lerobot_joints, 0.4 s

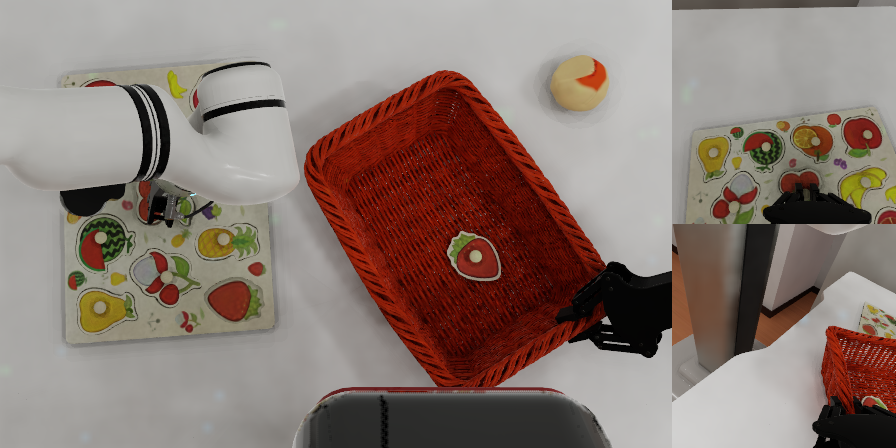R joints 15 76 -125 -72 -65 -73 40, 174 -174 80, -19 72 -67, 81 51 31, 14. L joints -72 -96 -12 -72 -70 76 17, 312 239 31, 3 35 -94, 100 -10 -1, 11. Camera 139 39 851, 17 2 -99, 1 -100 -2
{"right_j1.pos": 15.2, "right_j2.pos": 75.7, "right_j3.pos": -125.4, "right_j4.pos": -72.3, "right_j5.pos": -64.7, "right_j6.pos": -73.2, "right_j7.pos": 40.3, "right_grip.pos": 22, "left_j1.pos": -72.1, "left_j2.pos": -95.9, "left_j3.pos": -12.1, "left_j4.pos": -71.9, "left_j5.pos": -69.5, "left_j6.pos": 75.9, "left_j7.pos": 17.1, "left_grip.pos": 18}

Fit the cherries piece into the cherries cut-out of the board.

{"right_j1.pos": 15.2, "right_j2.pos": 75.7, "right_j3.pos": -125.4, "right_j4.pos": -72.3, "right_j5.pos": -64.7, "right_j6.pos": -73.2, "right_j7.pos": 40.3, "right_grip.pos": 16, "left_j1.pos": -73.0, "left_j2.pos": -98.0, "left_j3.pos": -11.9, "left_j4.pos": -69.1, "left_j5.pos": -70.2, "left_j6.pos": 77.0, "left_j7.pos": 17.8, "left_grip.pos": 0}
